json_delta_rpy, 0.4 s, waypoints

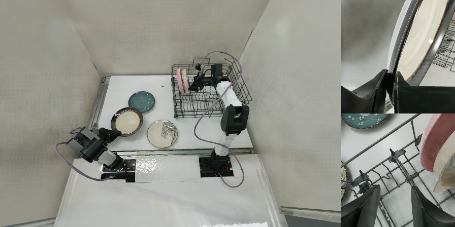R 455 -164 231, 39 82 -42, 83 -51 -22, 36. L 204 331 59, 72 -52 -46, 39 -23 89, 9. Camera -182 2 952, 51 -3 -86, -3 -100 2

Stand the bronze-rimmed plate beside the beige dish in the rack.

{"right": {"position": {"x": -38.7, "y": 41.2, "z": 0.0}, "rotation": {"roll": -7.6, "pitch": -13.7, "yaw": 1.3}, "grip": 0.67}, "left": {"position": {"x": 39.4, "y": -21.2, "z": 90.0}, "rotation": {"roll": 4.4, "pitch": -3.5, "yaw": -6.1}, "grip": 0.00}}
